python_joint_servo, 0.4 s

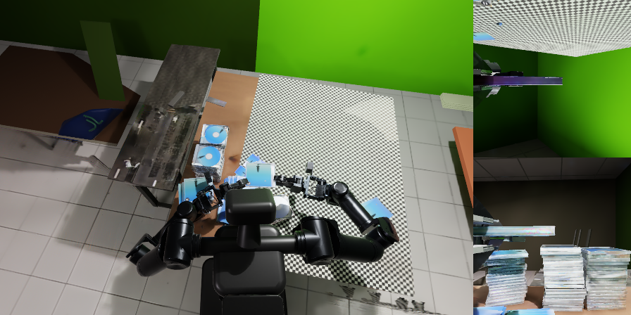R joints 5 -61 14 -104 -131 54 18, 341 -157 234, 27 96 0, 0 0 -100, 24. L joints 9 39 -24 -125 122 27 5, 330 -9 237, 42 -91 0, -1 0 100, 10. Camera -170 34 1365, 49 0 -87, -2 -100 -1
right.servo_j([0.090, -1.065, 0.238, -1.820, -2.289, 0.938, 0.322])
right.gripper.move(0.024)
left.servo_j([0.162, 0.681, -0.410, -2.176, 2.131, 0.471, 0.094])
left.gripper.move(0.010)

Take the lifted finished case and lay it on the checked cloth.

right.servo_j([0.050, -1.042, 0.268, -1.824, -2.307, 0.933, 0.278])
right.gripper.move(0.018)
left.servo_j([0.165, 0.681, -0.412, -2.174, 2.132, 0.470, 0.096])
left.gripper.move(0.000)
